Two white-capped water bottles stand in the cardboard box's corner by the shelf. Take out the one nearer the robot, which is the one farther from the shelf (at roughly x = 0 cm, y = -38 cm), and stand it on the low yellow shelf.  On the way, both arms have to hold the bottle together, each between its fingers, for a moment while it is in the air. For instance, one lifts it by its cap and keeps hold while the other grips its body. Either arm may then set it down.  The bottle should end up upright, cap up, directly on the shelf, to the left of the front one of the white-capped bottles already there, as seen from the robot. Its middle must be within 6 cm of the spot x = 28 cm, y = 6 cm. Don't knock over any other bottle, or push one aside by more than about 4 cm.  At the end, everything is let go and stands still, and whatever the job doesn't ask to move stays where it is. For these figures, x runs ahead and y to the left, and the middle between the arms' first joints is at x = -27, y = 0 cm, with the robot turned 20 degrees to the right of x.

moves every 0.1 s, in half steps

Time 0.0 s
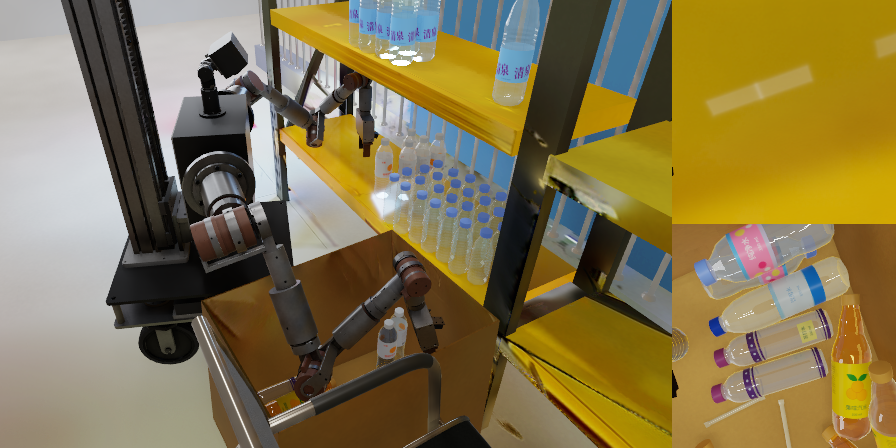C534 R559749473527596504513500401072e490731444 L529719695502600497515497401072e480698728

R497502512500498500481 L503496494496506498500
R497502526500498500481 L501488486491514493500
R497502528500498502495 L501486486491516491500e484474539
R497500530 L501486486491516491500e483466546
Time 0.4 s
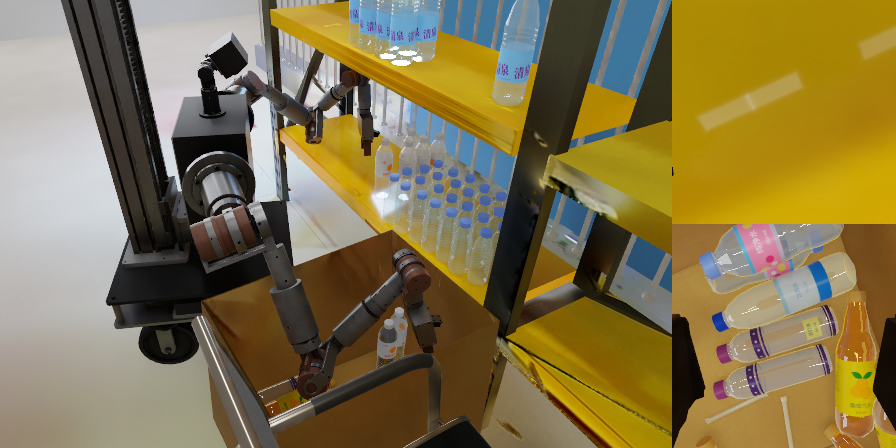C534 R558750476526597503515499401055e490732445 L530717693507599490506490401072e478696732

R497500530502498500500e506496499 L499486492493514493500
R497502532e507494495 L499486490493514493500
R497502528500498500500 L499486486491516491500
R495502530500496500500 L499486486491516491500e486488521
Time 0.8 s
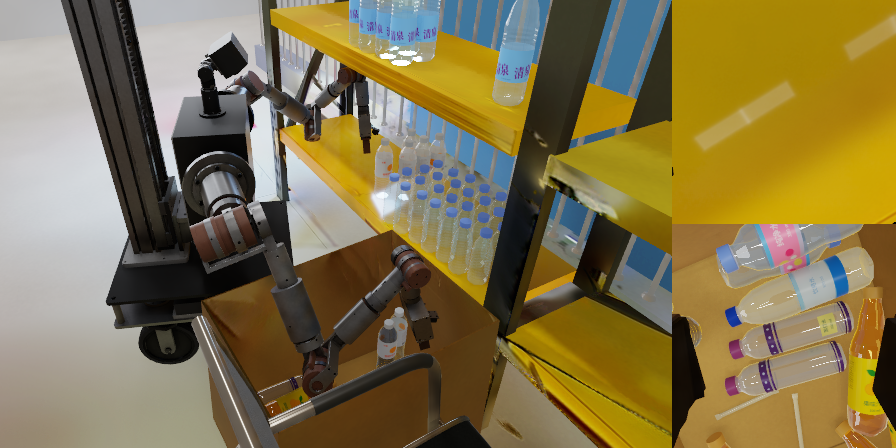C534 R557752482524597503517499401055e491731446 L531714690511598483495484402072e476694735

R495500530 L499486486491516493500e488486521
R493500529502498502500 L499486488491514493500
R493502529e510494503 L499488486491514493500
R495500530502498500500e508494499 L499488486491516493500
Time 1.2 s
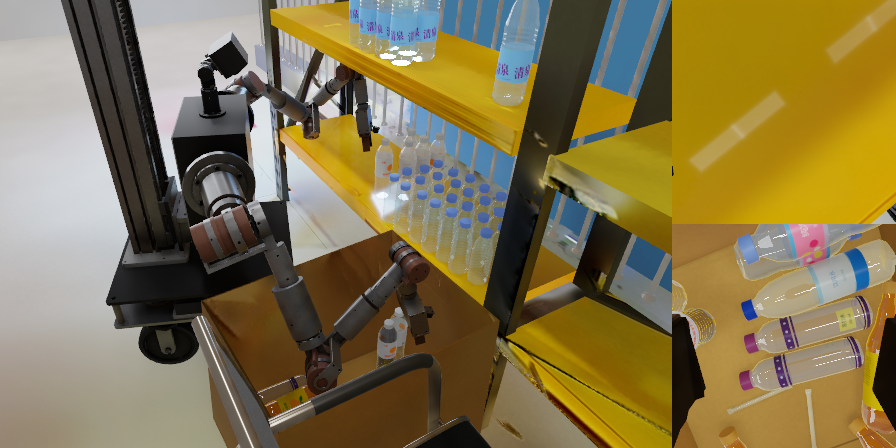C534 R555754487522597503518499402055e492731448 L531712688514596475483477404072e473694738

R495500528 L499486486491516491500
R495502530500498500500 L499486486491514491500
R493502529500496500500 L499486486491514493500
R493500529502496500500 L499486486491516493500
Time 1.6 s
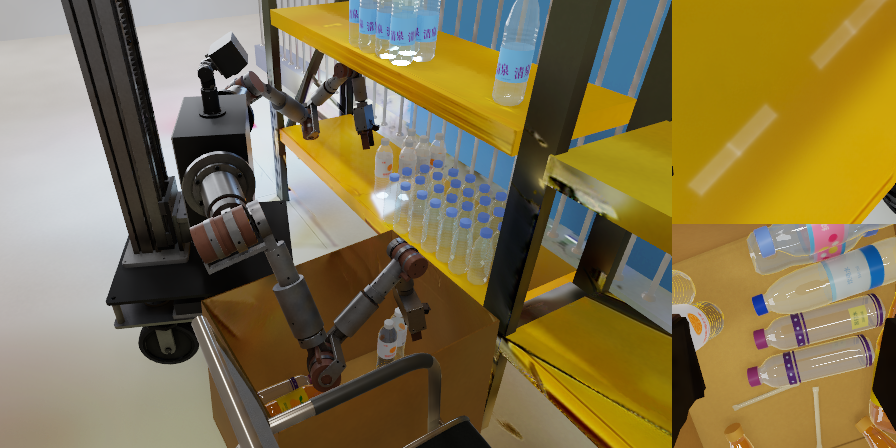C534 R553755492521598503521499402055e492731450 L532709685517593466471472409072e472695738

R491500529e508496503 L500486484491516493500
R491500529502498500500e510494501 L500488484491514493500
R491502527500496502500 L499488486491516491500
R493502529 L499486486491516491500
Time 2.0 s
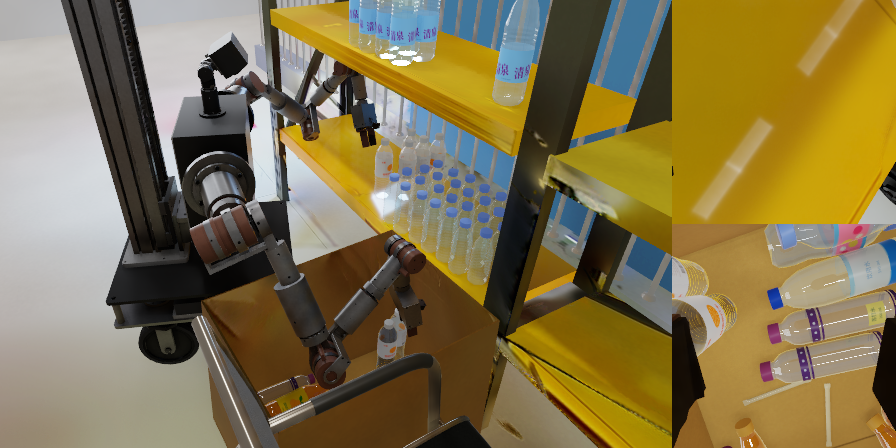C534 R550756497519598503523499403055e493731451 L533706683519589458459468415072e471696738

R491500529502498500500 L500486484491514493500
R489500529 L500488484491516493500
R491502529502498500500e510494505 L499486486491516491500
R491502529500496502500e512492503 L497486486491514491500
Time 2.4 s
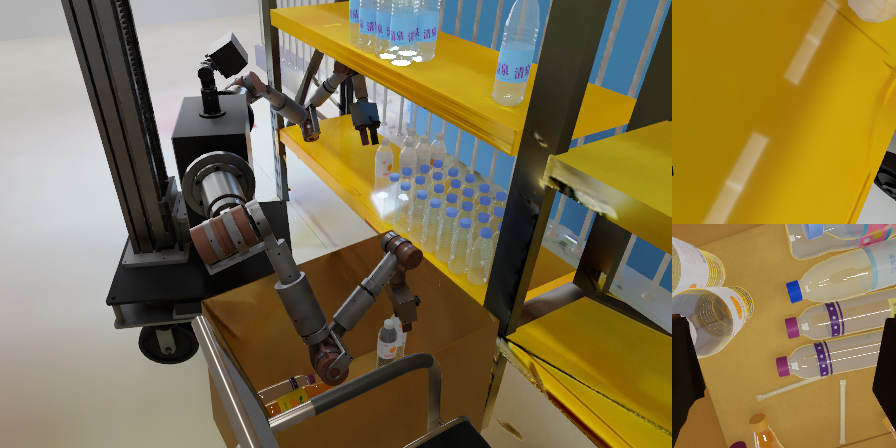C534 R548758503518598503524499403055e493731453 L533704680519584450448465422072e470697738

R491500525 L498486484491514493500
R489500527502498500500 L500486484491516493500
R489500529 L499486486491516493500
R489500527502498500500 L497486486491514493500
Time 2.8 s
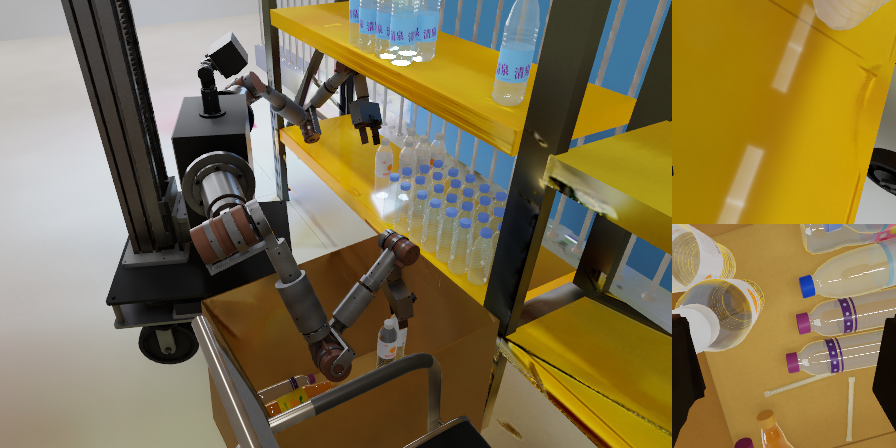C534 R545759507517599503526499404055e493731455 L534702678517580442438463431072e470699737

R494498517e510494499 L497492490494510495500
R494498517e512492497 L499492490496508496500
R494498519500498500500 L499488488495510493500
R494498519 L497490490494510495500
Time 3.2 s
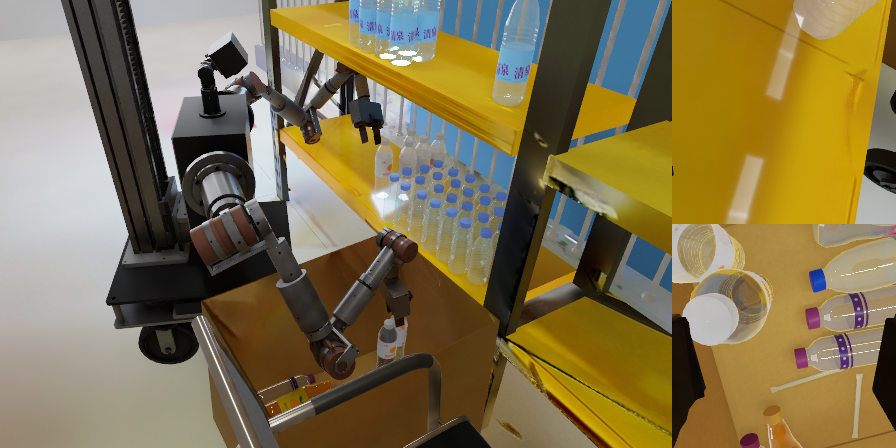C534 R543760510515599503527499404055e494731456 L534701676516577438433462436072e470699736

R494496517 L497492490494510495500
R492498517502498500500 L497490490495510493500
R494498517 L497490490494510495500
R496496516e512492499 L497492490496508498500
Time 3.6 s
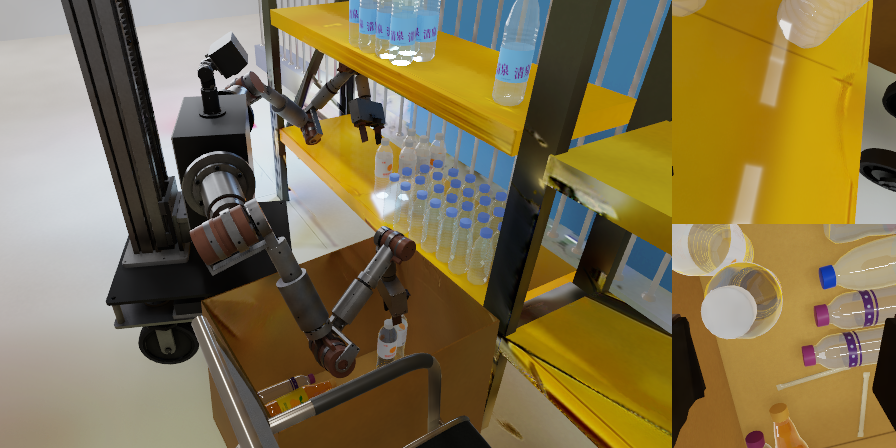C534 R541761512515599503528499404055e493731457 L534699675515574434428462442072e471700735

R496496516502500500500e513492495 L497494492496506496500
R497496512 L497492492496508496500
R497496512502498500500 L497492492496508498500e509504489
R497496512 L497494492496506498500e507506489
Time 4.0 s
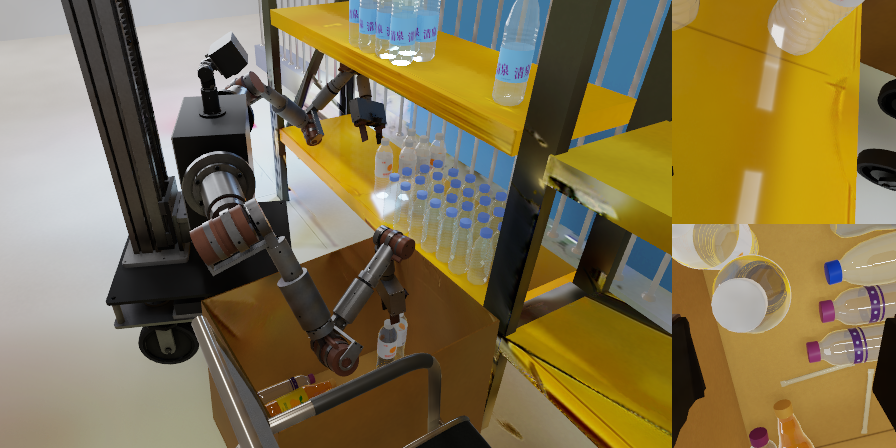C534 R540762513514599503529499404055e494730456 L535698674514571431425462446072e471701734

R499496512 L497494492498506498500
R499496512 L497494494498506498500
R499496510e512492497 L497494494
R499496510e515490496 L497496494498504498500
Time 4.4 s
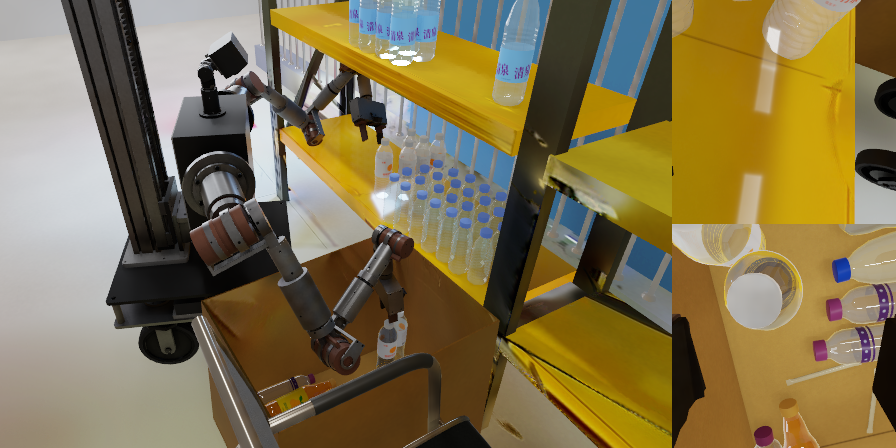C534 R539762515513599503529499404055e495730456 L535698673513570430423462448072e472701733

R501494508 L497496494
R499494510500498500500 L497494494498504498500
R499496510 L497494494498506498500
R501494510 L496496496
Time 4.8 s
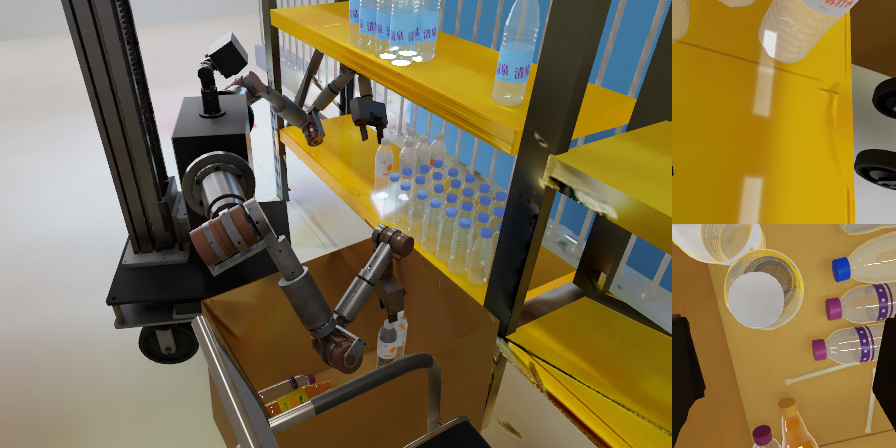C534 R539762515513599503530499405055e496729456 L535697673512569429422462450072e472701733

R499494510 L496494496498504498500
R499496510 L497494494
R499496510e511492495 L495496493498504498500
R499494510e513490493 L496496496498504496500
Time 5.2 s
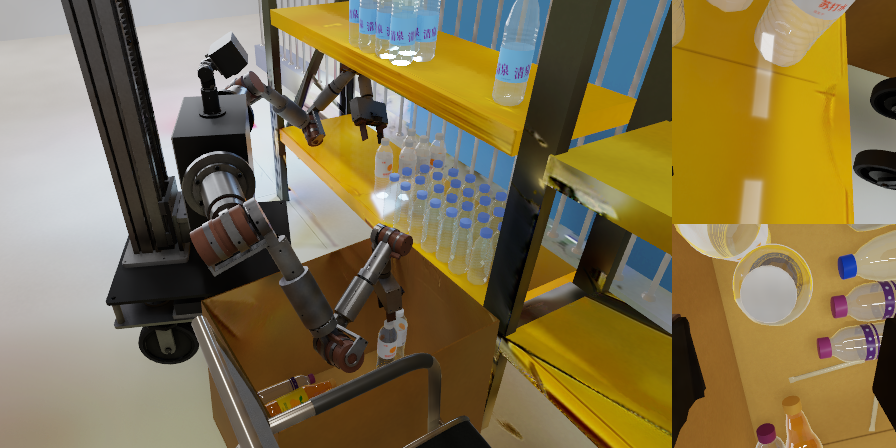C534 R538763517513599503530499405055e496729456 L535697673512568428421462452072e472701732

R501494508 L498496496498504498500
R501496510 L498496496498504498500
R501494510 L498496496
R501494508 L498498496
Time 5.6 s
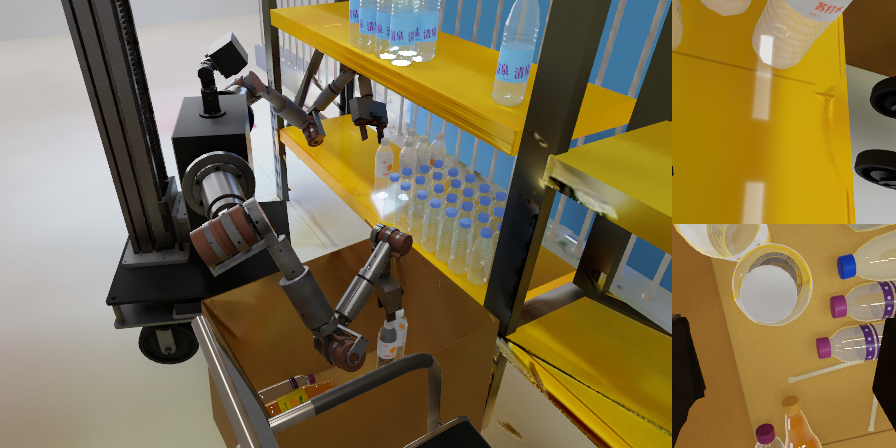C534 R538763517513599503530499405055e497728456 L535696672511568427420463453072e472701732

R501494506 L496496498
R501494506 L496496498
R501494506
R501494506
R502496504
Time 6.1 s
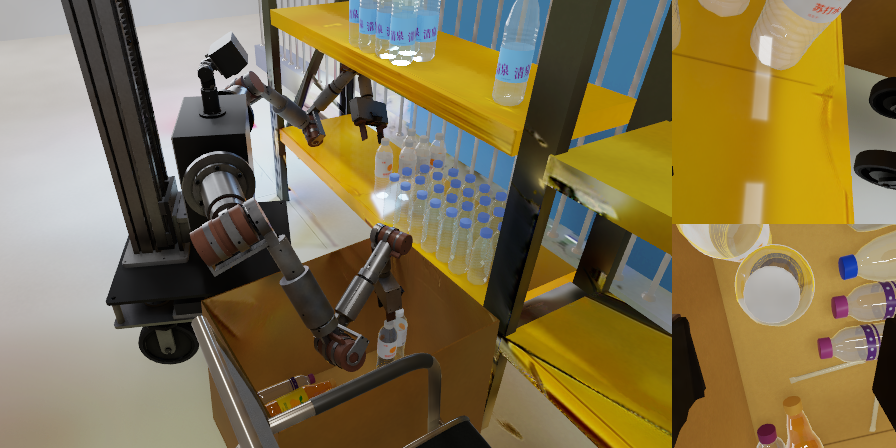C534 R538763517513599503530499405055e497728456 L535696672511567427420463453072e472701732

hold
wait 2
R502510502500500502493 L497494492494506497500
R504520504500500502493 L492486483490512495500
R503522506 L490484481491512493500
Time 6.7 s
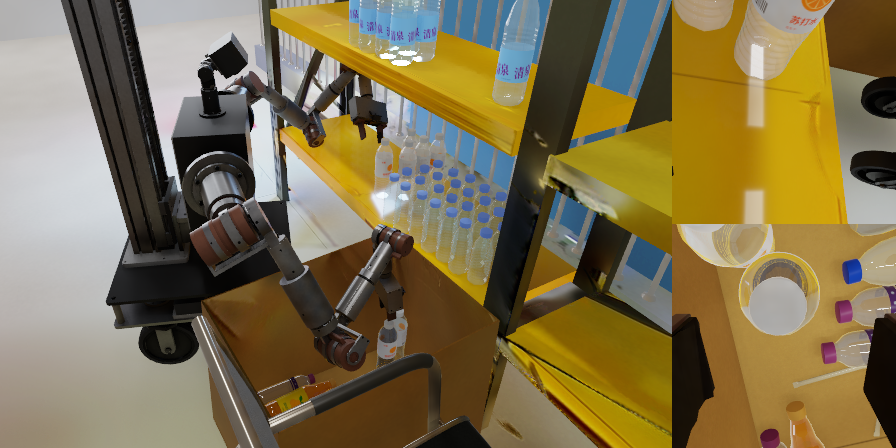C534 R539764518513599503530499405049e496729456 L533694669509564424416464460072e473702731

R503522506 L492484479491512493500
R503522506 L492484481491512493500
R503522506 L492484481491512493500
R502512502 L495492489494508497500
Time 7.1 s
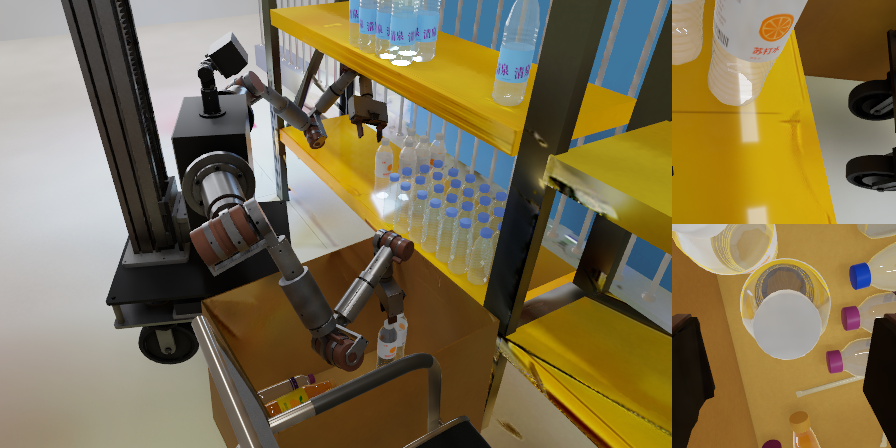C534 R540769520513599503530499405049e495730457 L532691665505558419411466470072e474703729

R500510502 L495492489496506498500
R502516502 L494488485494508495500
R502516502 L495490487494508495500
R502514502 L495490489494508495500
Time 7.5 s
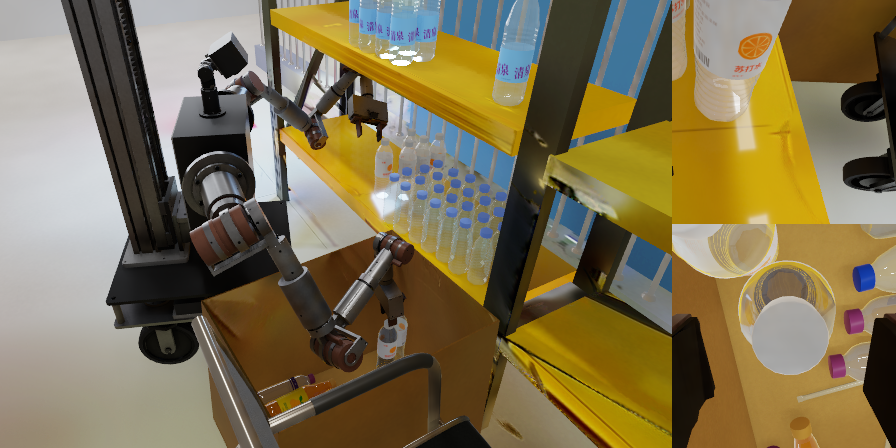C534 R540772520513599503530499405049e494730457 L530689663502555417408467476072e475703727

R502512502 L495490489494508497500
R500512500 L495492489494506497500
R500510502 L495492491494504497500
R502510502 L497494494496504498500
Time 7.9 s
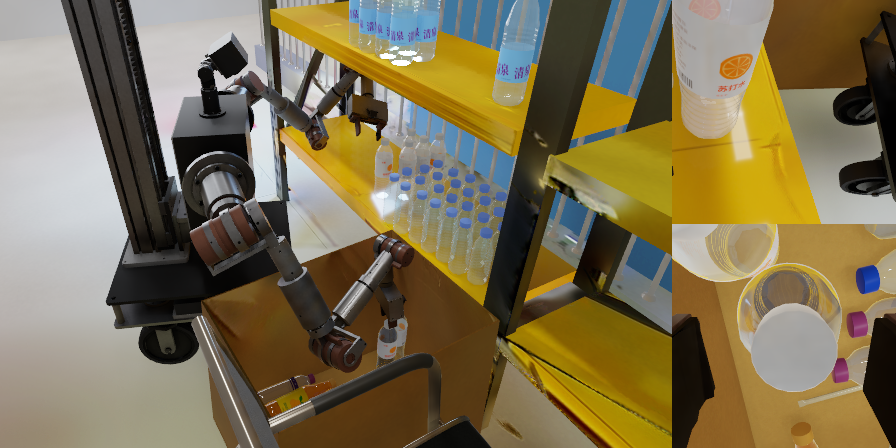C534 R540774520513599503530499405049e493731457 L529687661499552414407468482072e476704726

R502510500 L497494492496506498500
R500508500 L497494492496504498500
R500506500 L497496494498504498500
R500506500 L497496494498504498500
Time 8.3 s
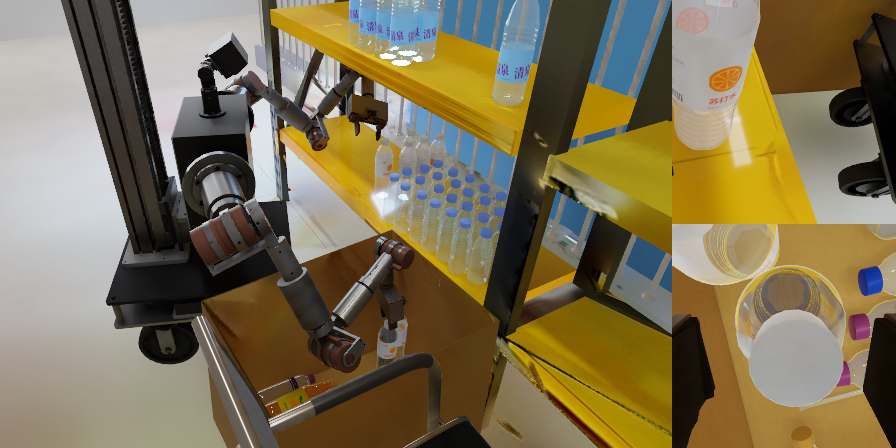C534 R541776520513599503530499405049e493731457 L529686659497550413406470486072e476704725

R500506500 L498496496496502498500
R500504500 L498496496
R500504500 L498498496498502500500
R502504500 L498498496498504498500
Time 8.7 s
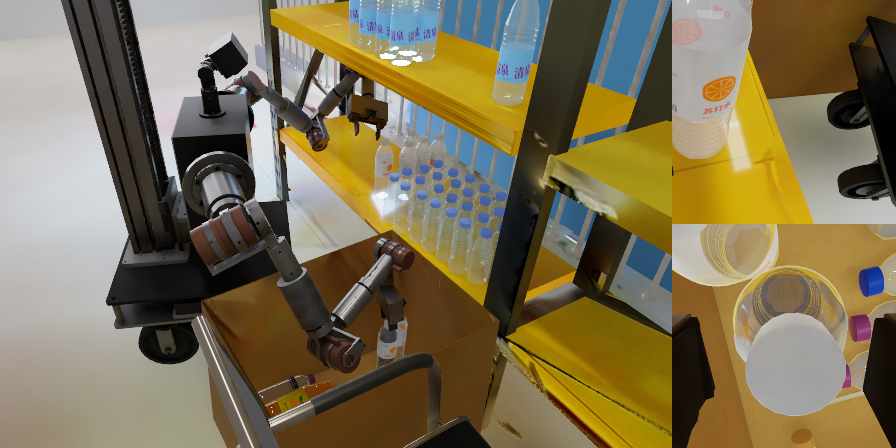C534 R541777520513599503530499405049e493731457 L528685658496548412405471488072e477704724

R500504500 L498496496
R500504500 L498496498
R500506502 L498498498498502500500
R500504500 L498498496498504498500
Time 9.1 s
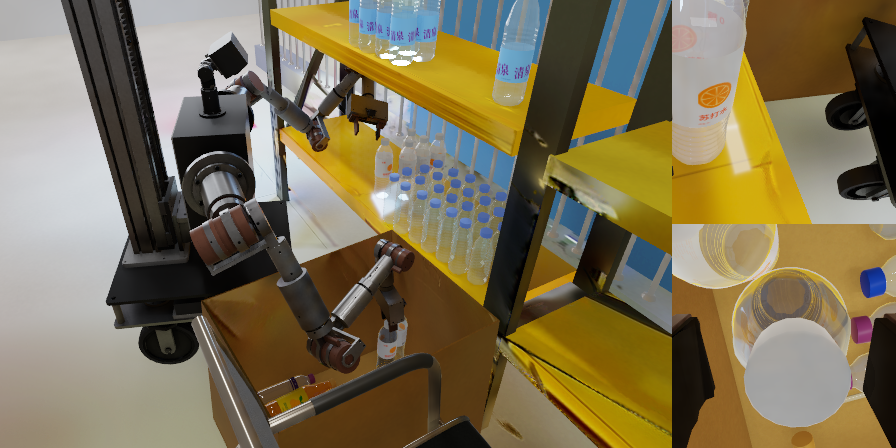C534 R541778520513599503530499405049e492731457 L528685658495547412405471490072e477704724

R500504500 L498498496
R502504500 L498498496498502500500
R500504500 L498498496
R500504500 L498496496498502498500
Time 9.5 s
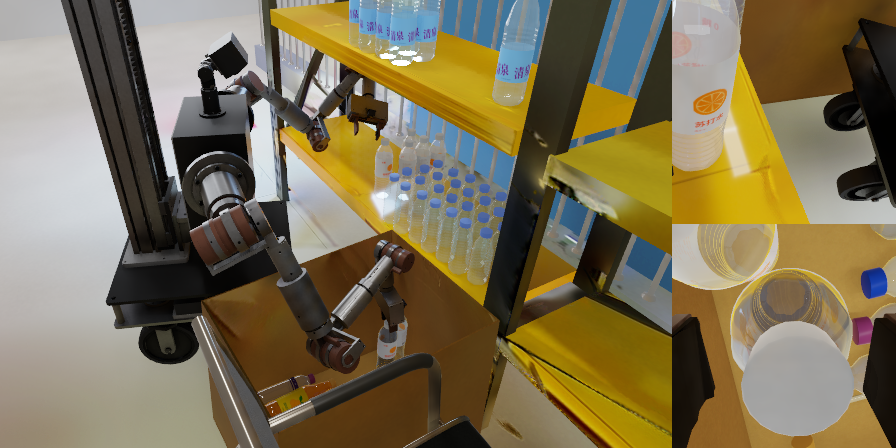C534 R541779520513599503530499405049e492731457 L528684657494546412404472492072e477705723

R500504500 L498496496
R500504500 L498498498498502500500
R500502500500498500460
R500500500500498500460
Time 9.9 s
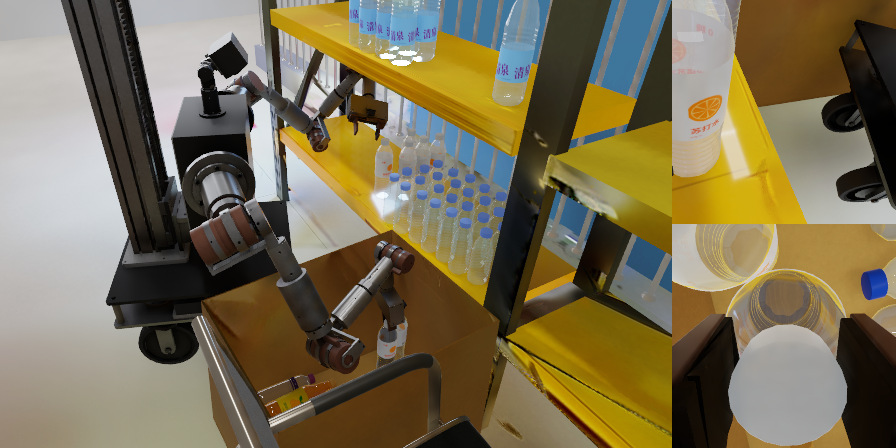C534 R541779520513599503530499405029e492731457 L527684656493546411404472493072e478705723

R500500500500500500471
R500500500500500500471
R500500500500500500472
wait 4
R500484500
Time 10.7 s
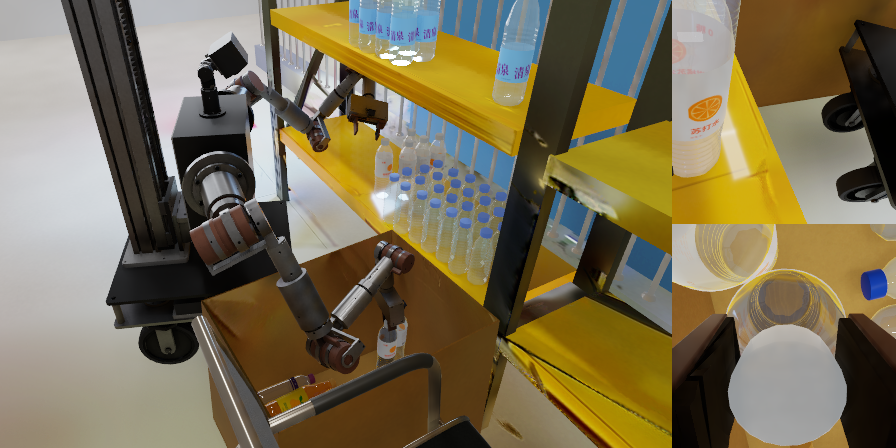C534 R541779520513599503531499405028e492731457 L527684656493546411404472493072e478705723

R500468502
R498430502
R498396502
R503388506
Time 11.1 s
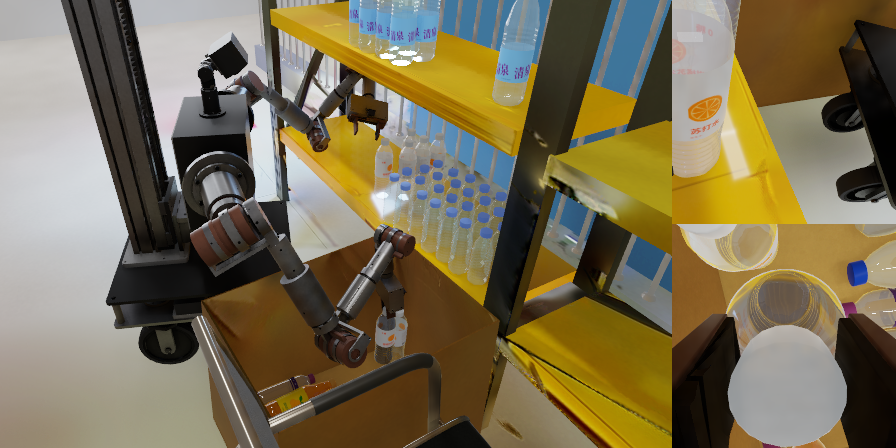C534 R539763520512599502530499405028e498727460 L527684656493546411404472493072e478705723

R503388506
R500386504
R501386506
R501388506
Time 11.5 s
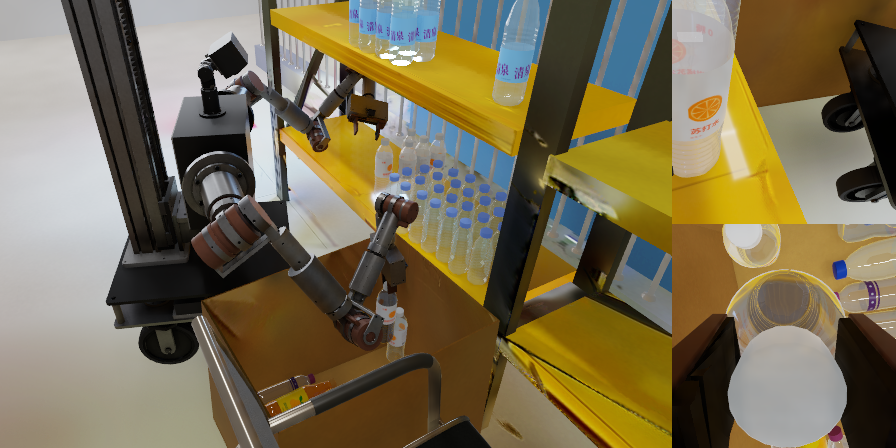C534 R539739521512599502530499405028e510718466 L527684656493546411404472493072e478705723

R501386508e570428521
R501386510e580406504
R505384507
R505384509
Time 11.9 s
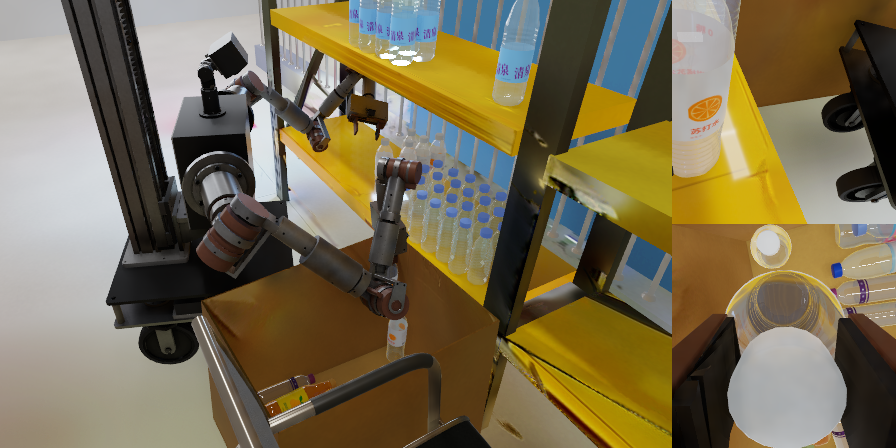C534 R538714523512599504530500405028e525699469 L527684656493546411404472493072e478705723

R507384511
R505386511
R505384513e542374502
R503386514
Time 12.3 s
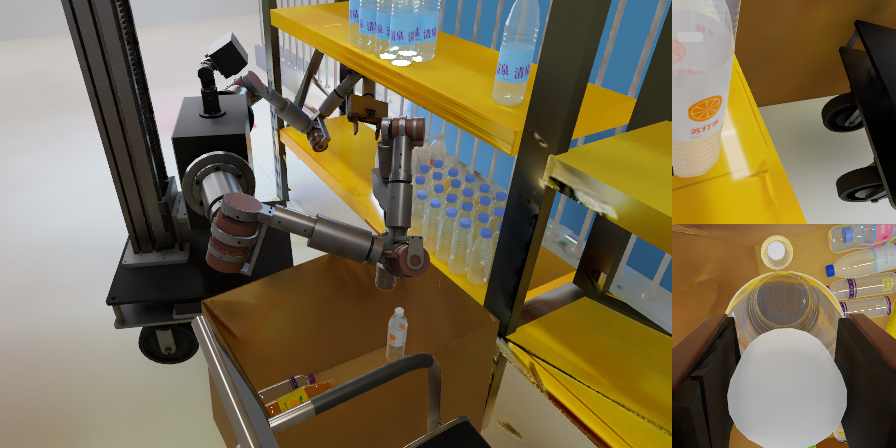C534 R539690526512599503530500405028e536673470 L527684656493546411404472493072e478705723

R502384516
R495390530e512384521
R490394541e503386532
R482406556
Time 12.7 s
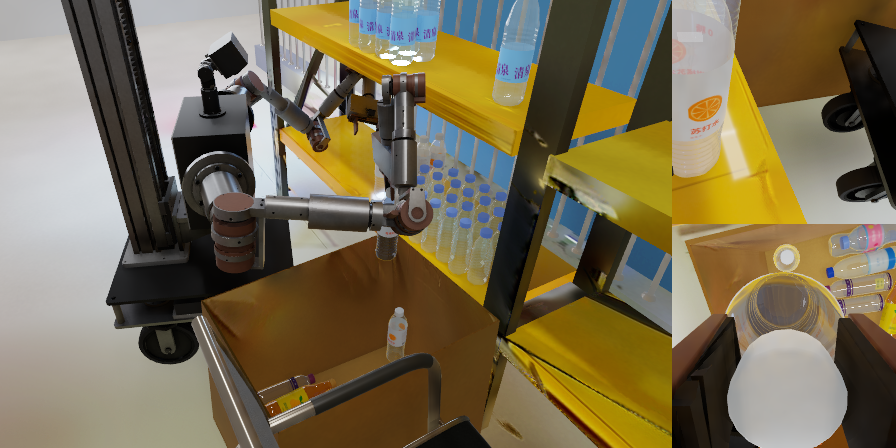C534 R537667533512599503530500405028e537649477 L527684656493546411404472493072e478705723

R472416571
R468430575
R470442573e475420550
R478462552e480432520
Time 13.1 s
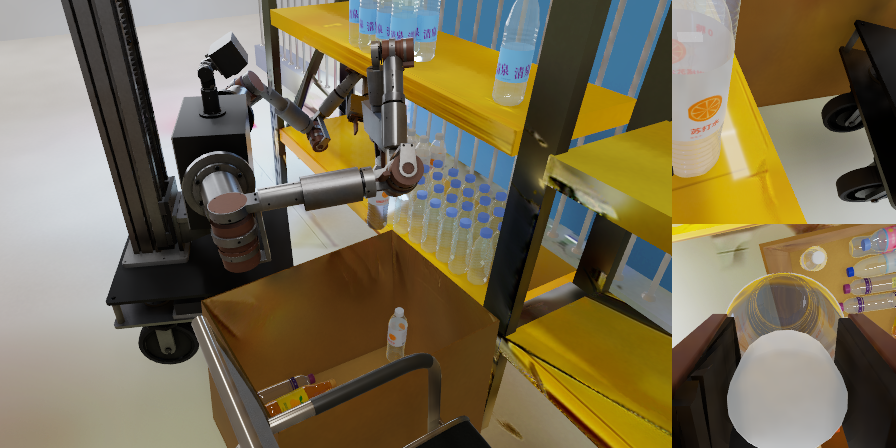C534 R531654548512599504530500405028e533635490 L527684656493546411404472493072e478705723

R489476527
R495488514
R498496504
hold
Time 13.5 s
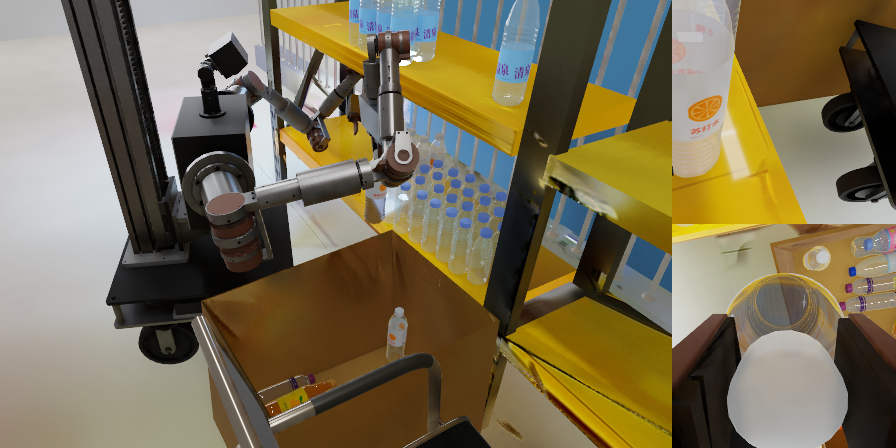C534 R530652550512599504530500405028e532630492 L527684656493546411404472493072e478705722

hold
R495500512500496500490 L497494492496504498500
R492500521500490500490 L496490483492508495500
R492500523500490500490e494476497 L494488481493510493500
R490500523500490500490e493468491 L492488481493512493500
